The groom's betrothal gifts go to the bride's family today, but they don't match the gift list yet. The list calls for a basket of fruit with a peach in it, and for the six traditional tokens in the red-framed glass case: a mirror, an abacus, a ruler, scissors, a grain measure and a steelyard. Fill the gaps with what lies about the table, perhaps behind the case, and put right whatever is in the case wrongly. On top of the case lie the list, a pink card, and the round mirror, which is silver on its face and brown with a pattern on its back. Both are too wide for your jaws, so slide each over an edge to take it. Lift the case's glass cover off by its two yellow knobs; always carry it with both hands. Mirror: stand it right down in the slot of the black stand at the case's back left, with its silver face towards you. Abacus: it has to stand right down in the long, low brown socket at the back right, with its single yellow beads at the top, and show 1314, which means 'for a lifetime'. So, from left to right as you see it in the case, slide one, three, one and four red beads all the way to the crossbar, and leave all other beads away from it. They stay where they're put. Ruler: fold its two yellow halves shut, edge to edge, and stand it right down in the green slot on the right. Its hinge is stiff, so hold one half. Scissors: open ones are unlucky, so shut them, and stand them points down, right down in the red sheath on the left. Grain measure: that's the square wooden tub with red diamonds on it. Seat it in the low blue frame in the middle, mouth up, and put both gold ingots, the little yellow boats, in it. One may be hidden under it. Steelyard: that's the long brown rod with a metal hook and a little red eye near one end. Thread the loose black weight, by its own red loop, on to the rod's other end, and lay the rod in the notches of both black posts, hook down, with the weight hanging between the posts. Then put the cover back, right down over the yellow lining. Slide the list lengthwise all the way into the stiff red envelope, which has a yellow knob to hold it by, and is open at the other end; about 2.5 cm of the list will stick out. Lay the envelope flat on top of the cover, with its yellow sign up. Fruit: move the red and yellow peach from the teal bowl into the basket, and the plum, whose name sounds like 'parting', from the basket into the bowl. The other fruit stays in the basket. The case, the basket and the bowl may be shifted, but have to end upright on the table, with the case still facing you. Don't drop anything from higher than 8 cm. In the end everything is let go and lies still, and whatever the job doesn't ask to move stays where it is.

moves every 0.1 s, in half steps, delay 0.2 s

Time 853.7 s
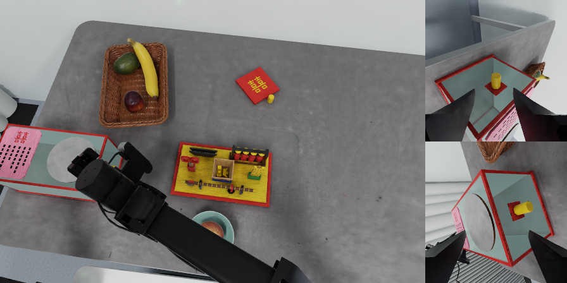C568 R430657295438562548549578462084 L357664304539568562509430571049

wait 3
R493520509
R484542516
R486548516
R493536513
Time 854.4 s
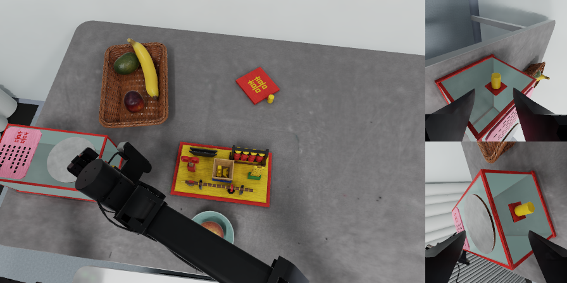C568 R429658296437561548549579462084 L357664304539568562509430571049

R495518509
R497518506
R500516502
R502510500
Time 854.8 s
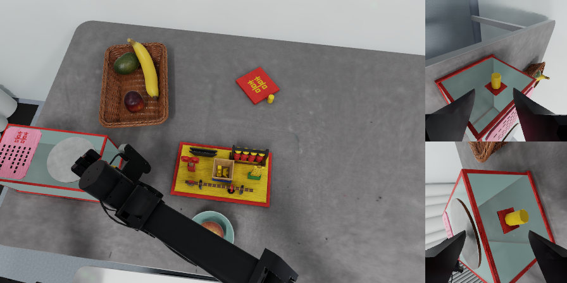C568 R427666298438562548549579462084 L357664304539568562509430571049

R504510500
R504512500
R514512498
R524510497
R532510494
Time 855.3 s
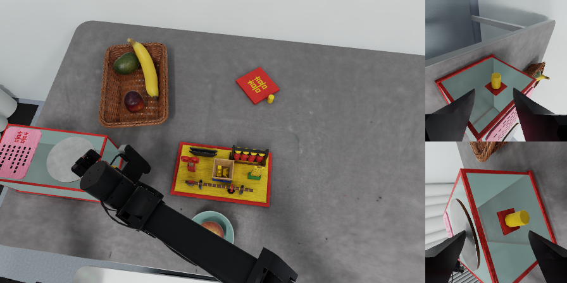C568 R426666298437560549547580463084 L357664304539568562509430571049

R536510496
R536510496
R536510496
R536510498
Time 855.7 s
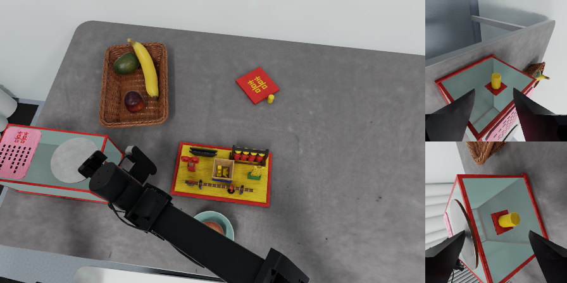C568 R430666297436560548547580463085 L357664304539568562509430571049

R536510498
R526510497
R516510498
R510510499
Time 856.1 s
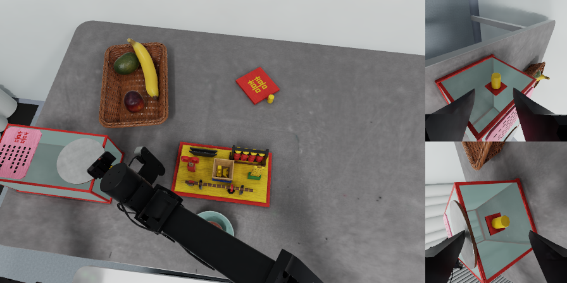C568 R435666297436560548547580463085 L357664304539568562509430571049

R510510499
R510494499500500496500
R510480499
R502478498507500509500
R494480501516500520500
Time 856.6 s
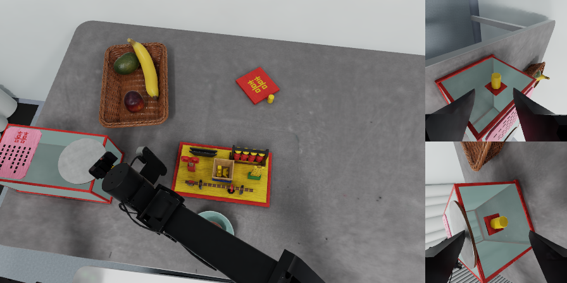C568 R436666297437561548548579462085 L357664304539568562509430571049

R484474504524500531500
R478470503528500535500
R476464499531500539465
R475456497531498541465
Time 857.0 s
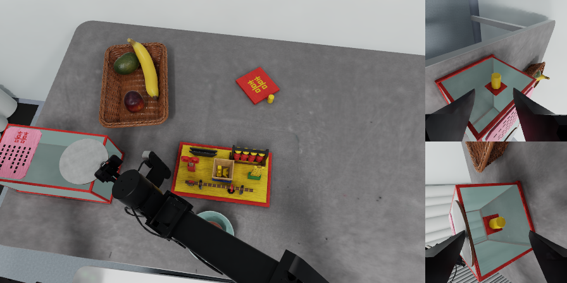C568 R437667297432551552540586468085 L357664304539568562509430571049

R477458495531498541478
R479464492529498539500
R481462490528498535500
R483458490526496533500
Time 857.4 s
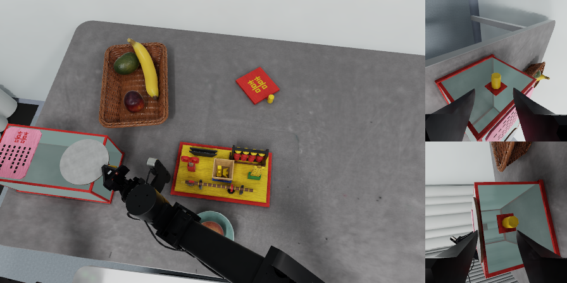C568 R434664297424526560520597483051 L357664304539568562509430571049

R485460494521498528500
R489466493517498522500
R491472493512498515500
R491476493509498511500
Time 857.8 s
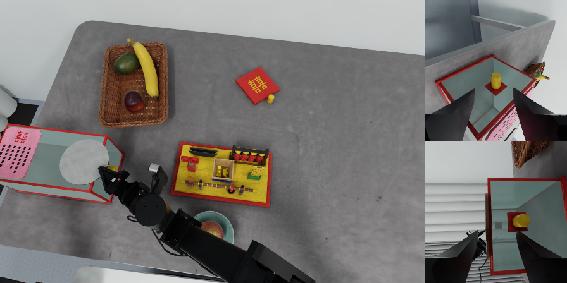C568 R433661296421507561505600495050 L357664304539568562509430571049

R493480493507498507500
R493482493505498505500
R493482493505496505500
R493482493505496505500
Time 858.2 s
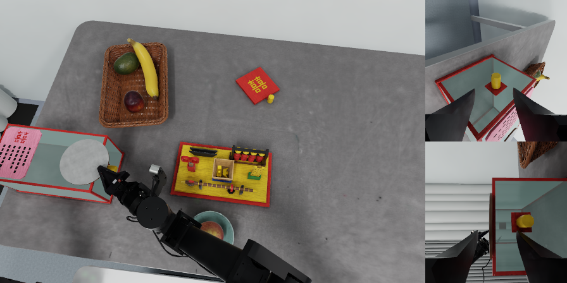C568 R432661296421503562502600498050 L357664304539568562509430571049

R493484493502498504500
R495490495
R498492498
R500494502
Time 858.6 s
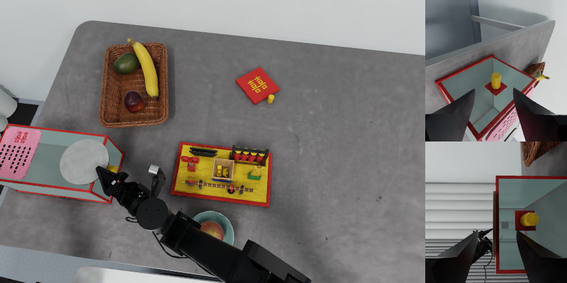C568 R432659296421501561500600499050 L357664304539568562509430571049

R500494502
R500496502
hold
hold
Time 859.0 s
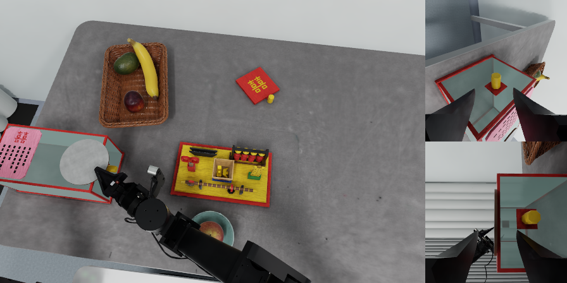C568 R431659295421501561500600499050 L357664304539568562509430571049

hold
R500498502
R498496502
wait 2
R500502500500500500460
R500500500500500500460
R500500500500500500464
